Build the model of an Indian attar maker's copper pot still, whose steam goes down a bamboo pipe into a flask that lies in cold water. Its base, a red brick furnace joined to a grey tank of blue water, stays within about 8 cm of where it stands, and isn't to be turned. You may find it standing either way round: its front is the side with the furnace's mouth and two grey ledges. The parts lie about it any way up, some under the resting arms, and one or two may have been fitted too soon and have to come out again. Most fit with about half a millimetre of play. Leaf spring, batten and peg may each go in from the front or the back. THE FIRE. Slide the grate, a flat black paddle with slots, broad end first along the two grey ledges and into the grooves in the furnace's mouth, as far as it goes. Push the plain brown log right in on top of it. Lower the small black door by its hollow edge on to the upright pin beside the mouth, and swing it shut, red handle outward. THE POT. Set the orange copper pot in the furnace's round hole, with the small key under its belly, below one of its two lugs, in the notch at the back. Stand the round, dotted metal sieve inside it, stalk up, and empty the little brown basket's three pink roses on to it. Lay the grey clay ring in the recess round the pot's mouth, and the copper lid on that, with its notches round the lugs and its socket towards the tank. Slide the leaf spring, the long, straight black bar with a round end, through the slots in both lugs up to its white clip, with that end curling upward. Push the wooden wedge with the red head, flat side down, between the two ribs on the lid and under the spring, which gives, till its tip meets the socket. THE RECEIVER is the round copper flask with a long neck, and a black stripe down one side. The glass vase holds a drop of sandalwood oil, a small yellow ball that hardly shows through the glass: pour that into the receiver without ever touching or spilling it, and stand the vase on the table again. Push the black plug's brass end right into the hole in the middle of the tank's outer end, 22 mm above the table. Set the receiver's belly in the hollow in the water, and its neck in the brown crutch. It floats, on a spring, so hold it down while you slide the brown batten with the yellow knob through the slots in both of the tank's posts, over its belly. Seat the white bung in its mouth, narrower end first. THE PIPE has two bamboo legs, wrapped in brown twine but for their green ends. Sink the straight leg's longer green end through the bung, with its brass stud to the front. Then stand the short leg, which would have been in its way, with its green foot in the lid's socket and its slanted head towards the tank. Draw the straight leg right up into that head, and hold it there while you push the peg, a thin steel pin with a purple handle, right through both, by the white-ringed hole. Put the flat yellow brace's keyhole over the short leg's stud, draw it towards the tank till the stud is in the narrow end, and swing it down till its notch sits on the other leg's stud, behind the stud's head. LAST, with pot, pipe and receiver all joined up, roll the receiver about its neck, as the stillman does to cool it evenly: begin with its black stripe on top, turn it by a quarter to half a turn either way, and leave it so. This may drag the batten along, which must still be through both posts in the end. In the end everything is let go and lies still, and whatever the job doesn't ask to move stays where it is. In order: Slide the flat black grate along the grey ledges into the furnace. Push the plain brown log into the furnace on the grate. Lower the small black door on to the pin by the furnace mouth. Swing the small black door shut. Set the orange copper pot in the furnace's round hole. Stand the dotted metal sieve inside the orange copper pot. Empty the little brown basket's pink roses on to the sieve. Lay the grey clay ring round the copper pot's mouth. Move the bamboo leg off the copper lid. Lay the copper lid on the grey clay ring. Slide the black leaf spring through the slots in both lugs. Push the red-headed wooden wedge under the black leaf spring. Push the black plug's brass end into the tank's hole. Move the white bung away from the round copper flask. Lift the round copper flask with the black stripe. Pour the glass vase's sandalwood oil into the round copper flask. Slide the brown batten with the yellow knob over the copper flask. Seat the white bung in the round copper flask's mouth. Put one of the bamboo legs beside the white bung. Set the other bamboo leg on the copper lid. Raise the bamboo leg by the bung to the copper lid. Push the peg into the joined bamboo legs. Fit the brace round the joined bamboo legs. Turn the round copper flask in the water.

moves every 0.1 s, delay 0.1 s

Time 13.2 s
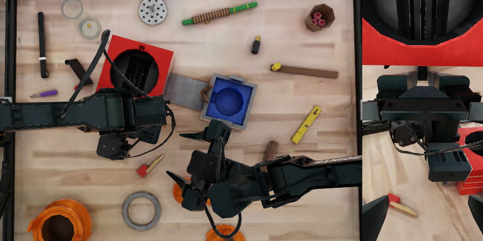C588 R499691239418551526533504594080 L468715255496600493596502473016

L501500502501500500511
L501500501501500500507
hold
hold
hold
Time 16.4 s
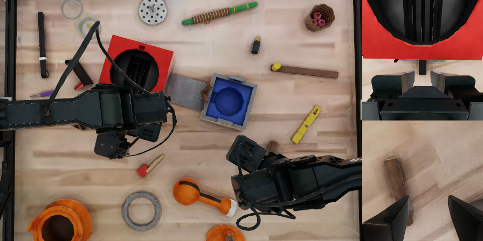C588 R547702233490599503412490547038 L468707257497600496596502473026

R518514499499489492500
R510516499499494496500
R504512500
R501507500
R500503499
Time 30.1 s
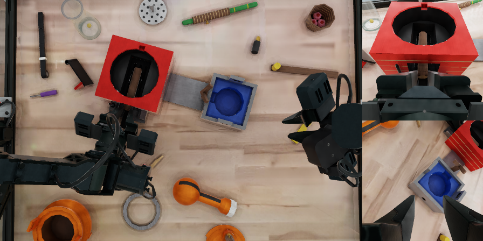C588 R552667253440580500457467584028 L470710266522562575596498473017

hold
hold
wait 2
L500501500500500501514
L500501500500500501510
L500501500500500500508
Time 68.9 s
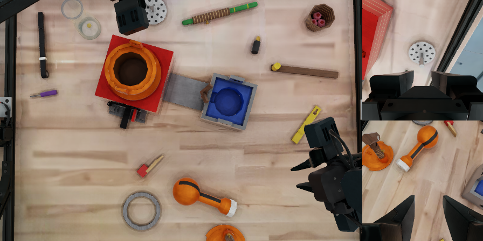C588 R556667230443580481468500595028 L480694325534594509476499597030

hold
L502505500500500501500
L503510499
L506518500
L508522502
L507521501
L505516501
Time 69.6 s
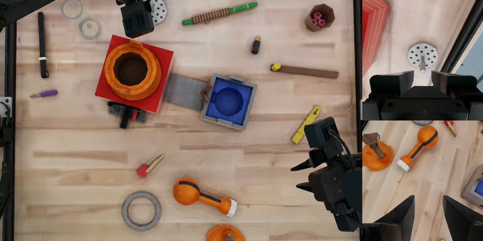C588 R556667230443580481468500595028 L483702325533594508477500597030

L504510501
L503507500
L501503500501500500469
L500500500501500500469
L499500501500500501482
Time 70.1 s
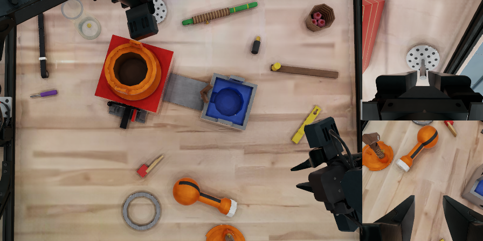C588 R556667230443580481468500595028 L484706326533594509477499597015

L500500500500500500490
L500499500500500500490
L500500500500500500490
hold
hold
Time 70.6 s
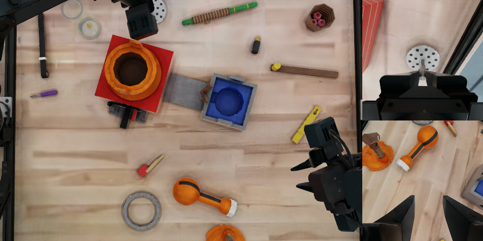C588 R556667230443580481468500595028 L484706326533594509476499597011

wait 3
R494501503499502500500 L500493500
R489502506498503501500 L499487500
R475503514496507502500 L500469500500501499490
R463503520495510504500 L500456499501502499490
R452505531494513506500 L499439494502504497490
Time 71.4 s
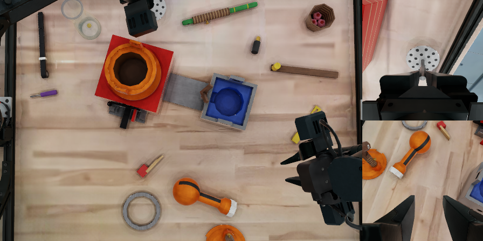C588 R549668234440578482475503597028 L484698326533594509477499597011

R446505538494513507500 L497432489502506496490
R444506543494512507500 L493432479502508496490
R444506544495510508500 L490436471501509497490
R444506546496508509500 L488448461501512498490
R444506546496506509500 L487457453500514499490
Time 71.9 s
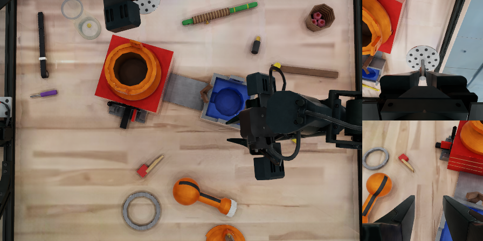C588 R522672253429569489495511599028 L482666317539592507489497599011

R448506545497504509500 L487476444499518502490
R451506543497503508500 L487487438498521504490
R460507535498502507500 L489504444499523505490
R468506530499502506500 L490514455500524504490
R478505521500501504500 L494525472501521503490
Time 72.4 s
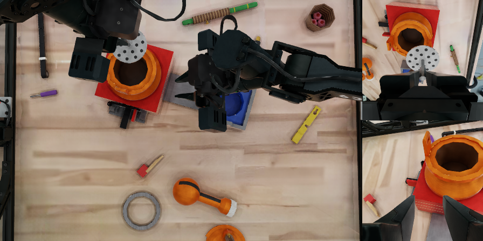C588 R499676274419558490500516599028 L477658290535593492523500597011

R483503516500500503500 L497531484502518502490
R490503510 L499528493501511501490
R494502506 L500523497501506500490
R498500502 L500514499
L500509500
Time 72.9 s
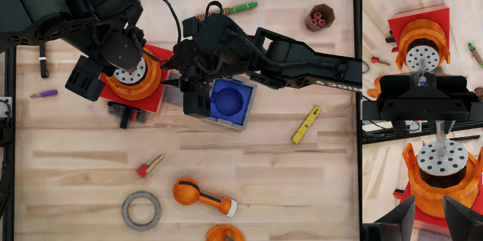C588 R492678279417555490499516599028 L475670284530594486544499590011

L500503500
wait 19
L500500501
L499500501499500500490
L499502501
L500504500
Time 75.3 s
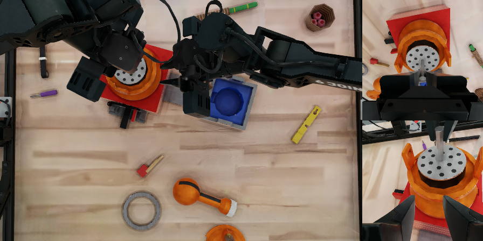C588 R492678280417555490499516599028 L475672284531594486544499590011

L500507500
L500508500
L500507500
L500507499
L500508500
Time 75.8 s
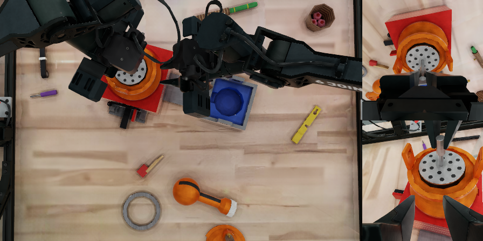C588 R492678280417555490499516599028 L475675284530594486544499590011

L500508500
L500507500
L500505500
L500503500
hold
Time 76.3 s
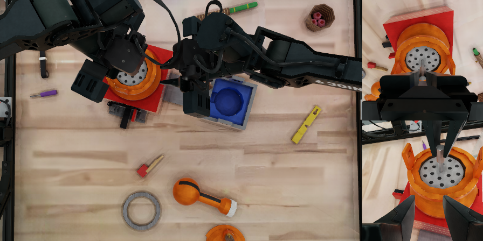C588 R492678280417555490499516599028 L475678284530594486544499590011

hold
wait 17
L500504500500500500507
L501509500
L500516500
L501520501
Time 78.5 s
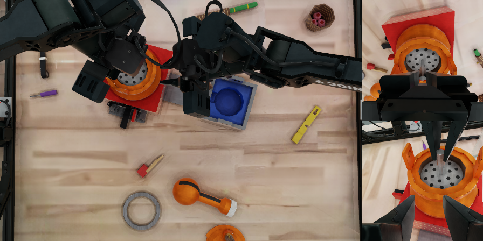C588 R492678280417555490499516599028 L475681284530594486544500590011

L500518500
L500514500
L500509500
L501505500
hold
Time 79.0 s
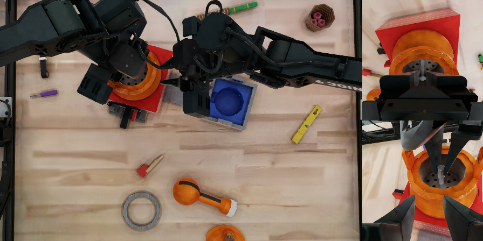C588 R492678280417555490499516599028 L475688284530594486544499590011

hold
hold
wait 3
L500500500500500500514
L500501500500500500509
L499501500500500500505
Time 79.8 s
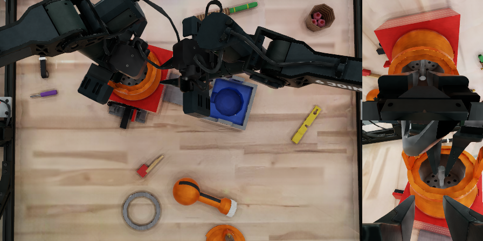C588 R492678280417555490499516599028 L475688284530594486544499590018

hold
hold
hold
L499495501
L497491501
L494483503
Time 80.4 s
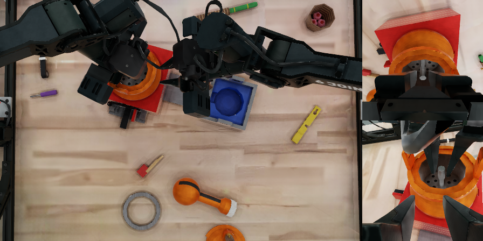C588 R492678280417555490499516599028 L475687284530594486544499590020

L492478504
L493480504
L495485502
L497491502
L498494502
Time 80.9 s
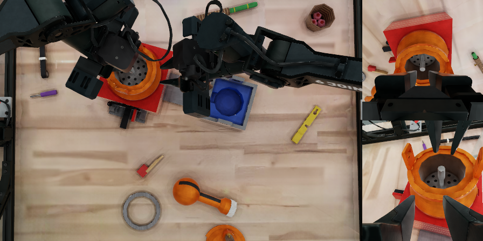C588 R492678280417555490499516599028 L472679285531594486544499590020

L499497501
hold
hold
hold
R504497501
R509496504500501500500
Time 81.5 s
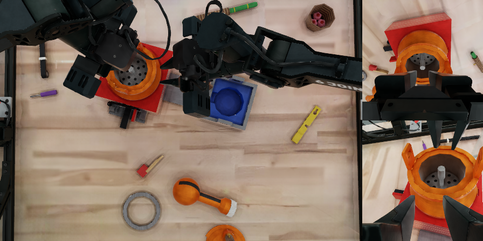C588 R492678280417555490499516599028 L472678286531594486544499590020

R523497510501502500500
R534500516502502500500
R547505522503503500512
R556510525503504499512
R561514525502505499517
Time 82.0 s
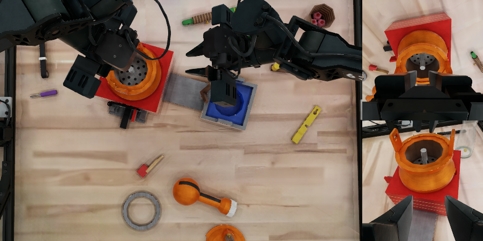C588 R508678287417556495503514599035 L472678286531594486544499590020

R562515523503505500511
R562517522503507500517
R562517521503508500512
R562518520503510500517
R562518519502511500512
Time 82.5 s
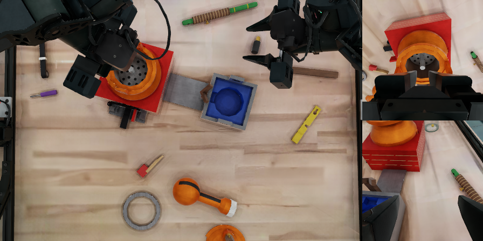C588 R543686300418556509517509598064 L472678286531594486544499590020

R562518519503513501512
R562518519503515501507
R562519518503518501500
R562518518503519501500
R557519515504518501500
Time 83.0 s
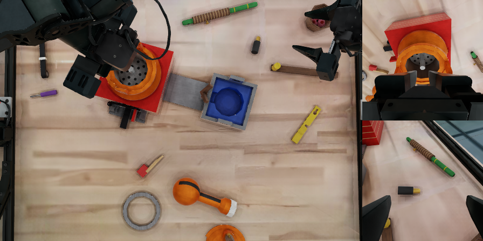C588 R571694309422554531540506592076 L472678286531594486544499590020

R552518513504517500500
R538518512503513500500
R526518511502508500500
R510515508502502500500
R501512506501499500500
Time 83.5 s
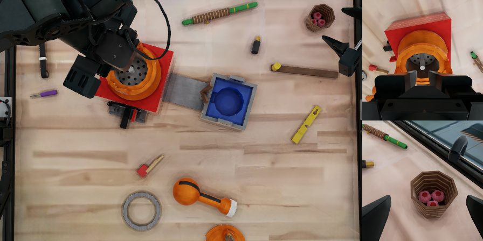C588 R591704316430551550559501581076 L472678286531594486544499590020

R496508503
R497505502500499501500
R499501501
hold
hold
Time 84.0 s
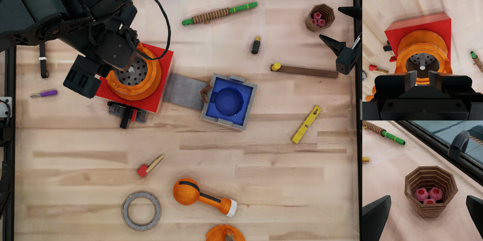C588 R590706316429550549557501582076 L472678286531594486544499590020

hold
hold
R498501504501498500500
R495503505500497499500
R492505508500496499500
R490507510500496500500
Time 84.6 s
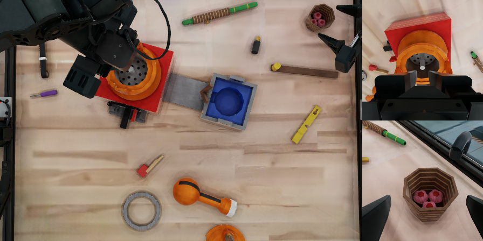C588 R589707318428551547555501584076 L472678286531594486544499590020

R491507509
R492505507
R495504503
R498503503
R499502501500500500460
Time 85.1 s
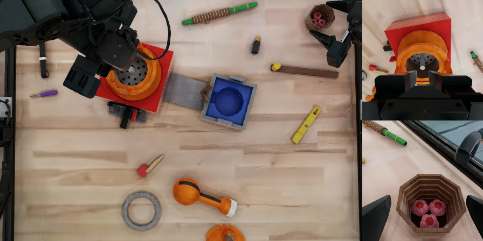C588 R585709321426550545552501585076 L472678286531594486544499590020

R500501500500500500460
R500500500500500499460
R500500500500500499460
R500500500500500500460
R501501500500500500460
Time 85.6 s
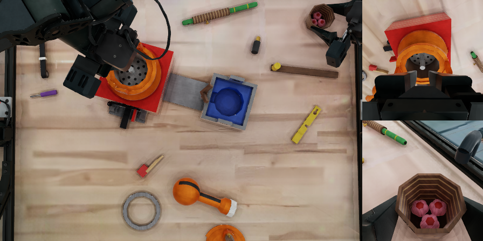C588 R584710321426551545552501585057 L472678286531594486544499590020

hold
hold
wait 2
R500495500 L497494501
R500490500 L495489501501498500500
R494481500499499501490 L481485505506490496500
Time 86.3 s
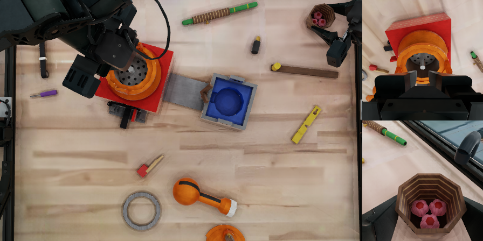C588 R585708321426551544552501585057 L471676286531594486544499590020

R488474499498497502490 L468485508510483493500
R470470493494492504490 L455489511513475489500
R456470488490489506490 L448492512515470486500
R444472481487487507490 L454495510513473486500
R440475477486486506490 L462496509510477488500
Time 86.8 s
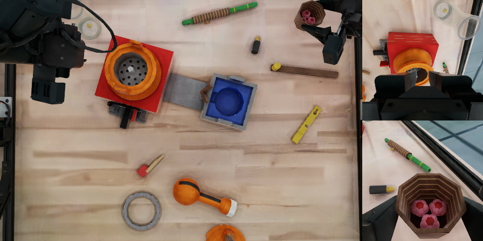C588 R571696317419550530541513590057 L452670289545588518507476597020

R438477473485485505490 L472498506507484491500
R439479473484486504490 L479498505505487493500
R439479471483487502490 L488499503503492496500
R439479471483488501490 L493500502502495497500
R440480469483489500490 L497500501
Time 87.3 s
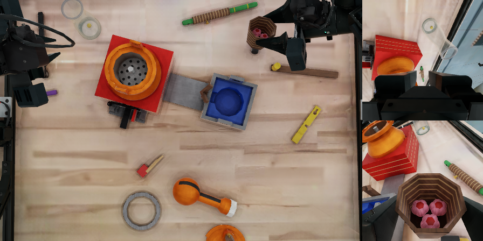C588 R540686303413549496518540590057 L441669291549579538481467592020

R440480470484489499490
R439479469484490498490
R439479468484492497490
R440480467485493496490
R440480466485493495490
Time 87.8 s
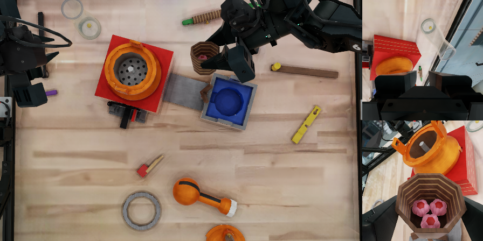C588 R510676287418547469507563577057 L440669292549578539480466592020

R444483467486495495490
R447485468486496494490
R457488474488497495490
R465491480491498496490
R474496489493499497490
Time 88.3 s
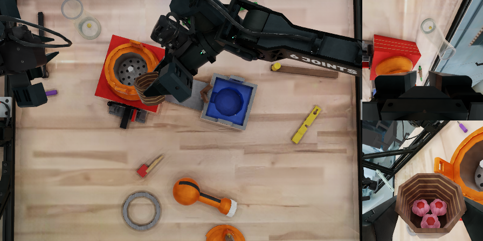C588 R485670272425546452508578562057 L440669292549578539480466592020

R479498495495500497490
R488500501497501498490
R494501504
R498501503
hold
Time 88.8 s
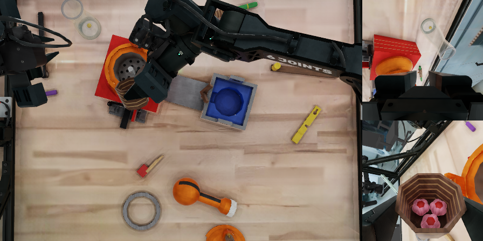C588 R477670271426546450512581557057 L440669292549578539480466592020

hold
hold
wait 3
R500499499497500499490
R499499500493500499490
R499498501485500497490
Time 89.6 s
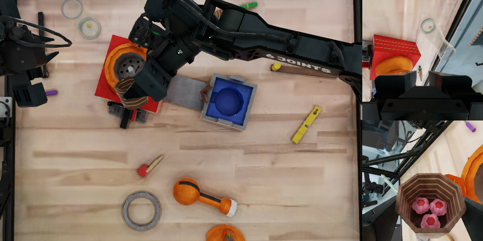C588 R477670271427545449512583555057 L440669292549578539480466592020

R499499503477500494490
R499499505474499494490
R498499505473499494490
R497500505477504491490
R496501505480509487490
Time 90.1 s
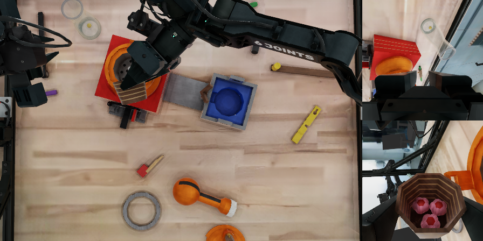C588 R477670272430529435521596519057 L440669292549578539480466592020

R496501505481511485490
R496501505481511485490
R496501506480510486490
R496502506480510487490
R497503506480508485490
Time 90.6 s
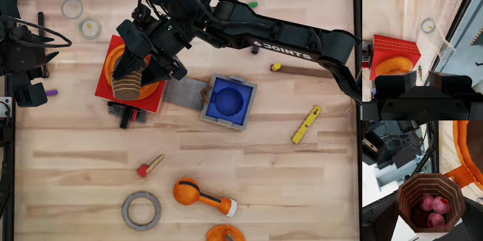C588 R475670274425526439545587482057 L440669292549578539480466592020

R497505505480505483490
R498505506479502483490
R499506506478501483490
R499506505479499485490
R499506504480498486490
